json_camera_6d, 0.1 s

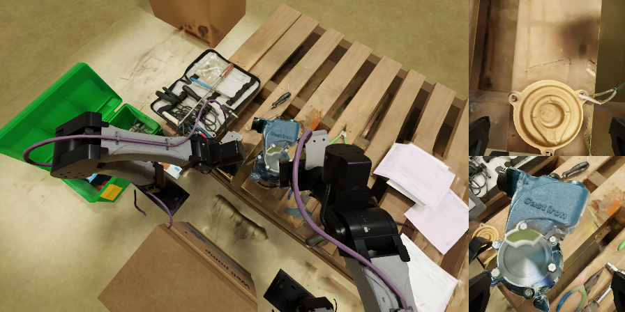R 168 9 524, -11 -41 90, 99 -15 5, 90. L -26 0 747, 25 -6 97, 83 52 -18, 90. Camera 768, 0 -32 -95
{"right": {"position": [0.168, 0.009, 0.524], "rotation": [-0.117, -0.898, -0.423, 0.987, -0.151, 0.048], "gripper": 0.090}, "left": {"position": [-0.026, 0.000, 0.747], "rotation": [0.491, -0.852, -0.182, 0.834, 0.520, -0.184], "gripper": 0.090}}

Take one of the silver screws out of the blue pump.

{"right": {"position": [0.165, 0.008, 0.530], "rotation": [-0.127, -0.890, -0.438, 0.985, -0.166, 0.052], "gripper": 0.090}, "left": {"position": [-0.029, 0.000, 0.754], "rotation": [0.483, -0.855, -0.190, 0.843, 0.512, -0.164], "gripper": 0.090}}
